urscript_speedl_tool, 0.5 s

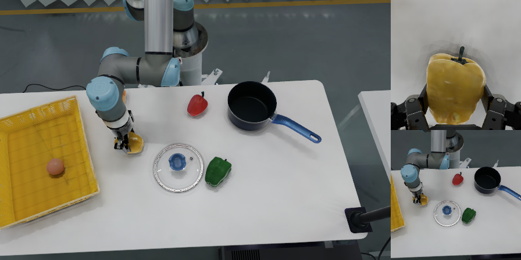R -243 860 386, 0 100 -1, 9 1 100, 67. Camera 895, -1 90 44, 100 1 0

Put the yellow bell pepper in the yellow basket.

speedl(in_tool([0.042, 0.002, -0.144, 0.00, 0.00, 0.00]), a=5)
rq_move(175)
